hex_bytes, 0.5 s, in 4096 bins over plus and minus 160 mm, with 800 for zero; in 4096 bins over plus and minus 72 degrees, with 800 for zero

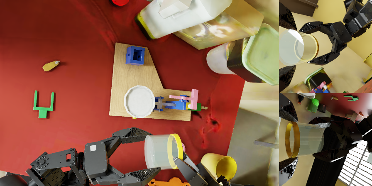R 323 632 -121, -74 -14 65, -13 -93 -34, 81. L 295 637 -126, 93 -34 17, 9 64 77, 80. Camera 868, 37 93 1, 93 -37 0

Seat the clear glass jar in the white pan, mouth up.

81F8028048018048059067F47F98068037FE805011
